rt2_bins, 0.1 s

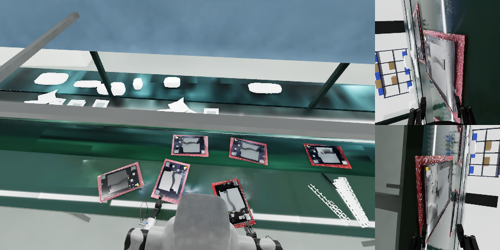R 139 -287 56, 90 29 -33, 31 10 95, 50. L 253 226 55, 93 -18 -33, -32 6 -94, 50. Camera -61 48 1188, 63 4 -77, 7 -100 1

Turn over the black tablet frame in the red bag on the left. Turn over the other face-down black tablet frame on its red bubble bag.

1 128 128 128 128 128 128 72 128 128 128 128 128 128 72
